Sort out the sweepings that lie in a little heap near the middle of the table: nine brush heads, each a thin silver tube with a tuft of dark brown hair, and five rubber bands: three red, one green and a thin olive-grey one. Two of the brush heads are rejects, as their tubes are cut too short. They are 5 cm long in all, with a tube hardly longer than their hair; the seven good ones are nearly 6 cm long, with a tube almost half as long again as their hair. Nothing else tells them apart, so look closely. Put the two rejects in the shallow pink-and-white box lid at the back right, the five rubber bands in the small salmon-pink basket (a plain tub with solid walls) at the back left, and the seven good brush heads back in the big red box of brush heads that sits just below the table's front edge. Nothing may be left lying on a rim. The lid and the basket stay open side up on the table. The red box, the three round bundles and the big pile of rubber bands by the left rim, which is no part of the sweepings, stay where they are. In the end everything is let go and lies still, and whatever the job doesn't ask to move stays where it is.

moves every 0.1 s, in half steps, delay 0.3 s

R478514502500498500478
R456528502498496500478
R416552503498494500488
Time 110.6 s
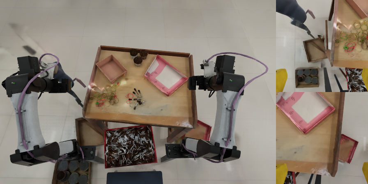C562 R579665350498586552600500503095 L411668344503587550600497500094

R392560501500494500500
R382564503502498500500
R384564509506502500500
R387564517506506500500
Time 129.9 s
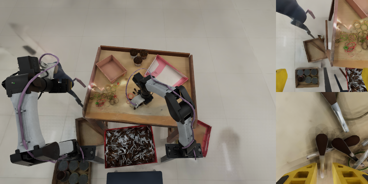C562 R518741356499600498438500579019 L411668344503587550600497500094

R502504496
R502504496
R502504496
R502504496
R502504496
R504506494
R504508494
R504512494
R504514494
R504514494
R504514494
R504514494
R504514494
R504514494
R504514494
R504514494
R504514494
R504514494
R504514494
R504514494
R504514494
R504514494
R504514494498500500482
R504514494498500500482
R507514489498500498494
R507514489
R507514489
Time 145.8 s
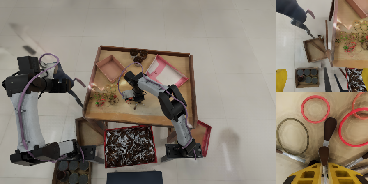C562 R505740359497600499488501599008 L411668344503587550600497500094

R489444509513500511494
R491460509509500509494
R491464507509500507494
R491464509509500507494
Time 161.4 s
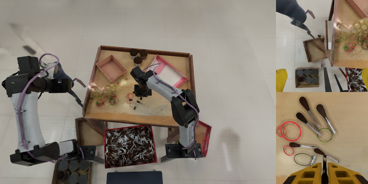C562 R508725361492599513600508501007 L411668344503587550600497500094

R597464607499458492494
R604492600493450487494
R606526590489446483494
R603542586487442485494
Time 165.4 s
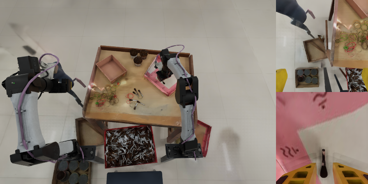C562 R547736398497600509588498548020 L411668344503587550600497500094

R457402441498482498500
R425422396496468498500
R406428373500458500500
R399456364502454500500
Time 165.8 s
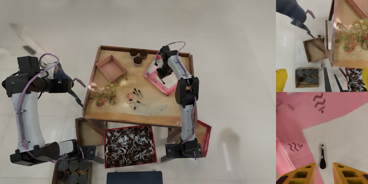C562 R546730398497599510587498549020 L411668344503587550600497500094

R398480380508454503500
R401512392510454505500
R401528396510456505500
R415530419513464507500
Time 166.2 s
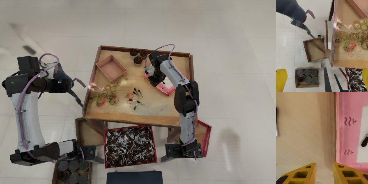C562 R530722377497600505574499568020 L411668344503587550600497500094

R427524440515470509500
R451512468515482509500
R469502486513490509500
R484490501513496509500
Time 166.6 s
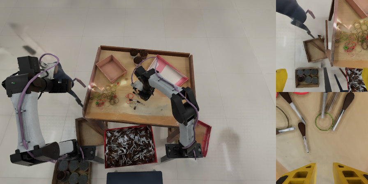C562 R515729356496600502555500584020 L411668344503587550600497500094

R492486505511498507500
R498484504508500505500
R500482502508500505500
R502482502506500504500
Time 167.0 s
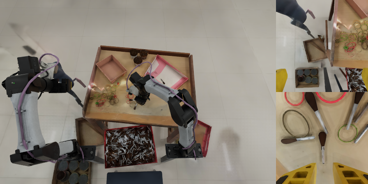C562 R510732353494600505549499587020 L411668344503587550600497500094

R502482500506500504500
R502484502506500504500
R502492500
hold
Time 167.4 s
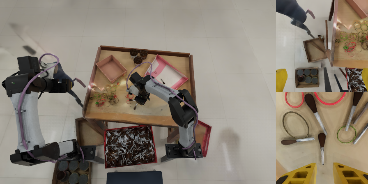C562 R510732353493600506549498587020 L411668344503587550600497500094

R502504502
R500504502
R502504500
R502504500
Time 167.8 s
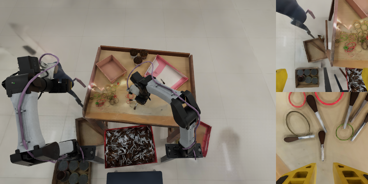C562 R510729353492599508549497587020 L411668344503587550600497500094

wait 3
R500524498494500494500
R500544496489500491500
R500558496487500489500
R500564498487500489500
R496550502489500493500
R494534504494500494500
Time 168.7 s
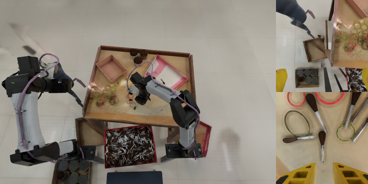C562 R510732353493600506549498587020 L411668344503587550600497500094

R494526506496500496500
R494522506
R494520506496500496500
R496520504
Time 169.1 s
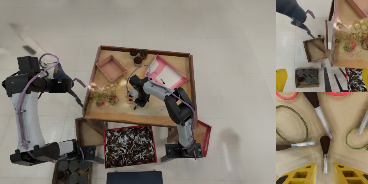C562 R511739352497600501549501587020 L411668344503587550600497500094

R496518502
R498516500
R496512502
R496512502
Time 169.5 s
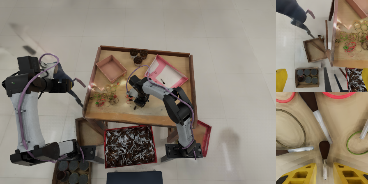C562 R510740352498600500549501587020 L411668344503587550600497500094

R498512502
R498512502
R498512500
R500512500
R500512500
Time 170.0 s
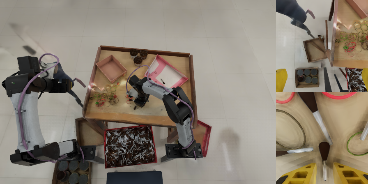C562 R510741352498600500549501587020 L411668344503587550600497500094

R500512500
R502512498
R502512498
R502512498
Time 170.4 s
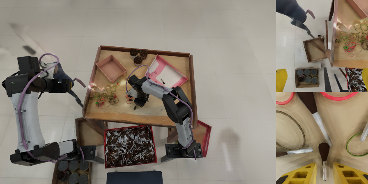C562 R510741352499600499549501587020 L411668344503587550600497500094

R502510498498500498480
R502512498498500498480
R500512494496500500493
R501510492496500500494
R503510492496500500494
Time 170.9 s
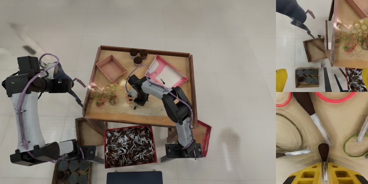C562 R510741353499600501549500587008 L411668344503587550600497500094

R503510492
R503492492500500502494
R502472494504500506494
R501440492511500511494
R501408492518500519494
R500394496522500520494
R494390502524500522494
R494418502517500517494
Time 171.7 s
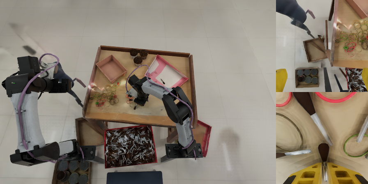C562 R510740353499600502549499587007 L411668344503587550600497500094

R500450496509500509494
R503470492504500506494
R503472492502500506494
R503470492502500506494
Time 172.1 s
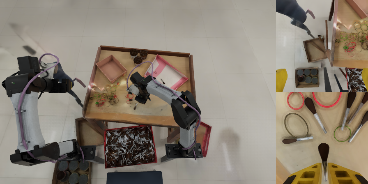C562 R510729354491599511549495587007 L411668344503587550600497500094

R502468494504500506494
R502470494504500506494
R500474496502500506494
R500486496
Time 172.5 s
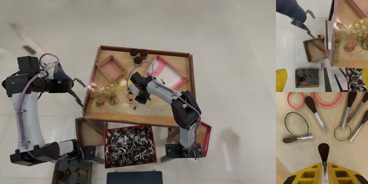C562 R510729353491599510549495587007 L411668344503587550600497500094

hold
R502504498
R502504500
R500504502
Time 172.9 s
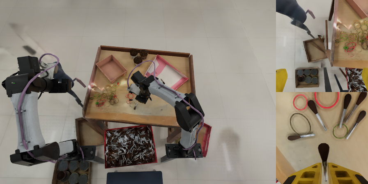C562 R510725353488598513549495587007 L411668344503587550600497500094

R500504502
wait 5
R502502472500498498494
R502502444498494496494
R505500389495490492494
R504486355498488494494
R507490337498488494494
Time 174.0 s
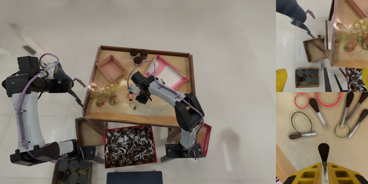C562 R510726351489599511548496588007 L411668344503587550600497500094

R511504337498490494494
R514538348497494492494
R515566358497496490494
R509596381500500494494
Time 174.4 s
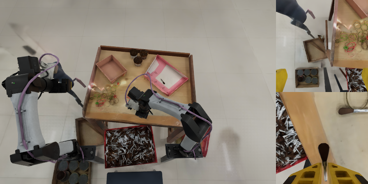C562 R510727326492600505537498593007 L411668344503587550600497500094

R498614400502502500494
R490634427502504504494
R481650443502506506494
R475638464505508510494
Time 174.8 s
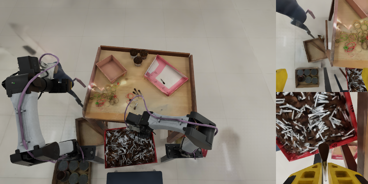C562 R515739300500600499527501596007 L411668344503587550600497500094

R466616477505508514494
R459578491506508520494
R460554497503506518494
R472528500503506514494
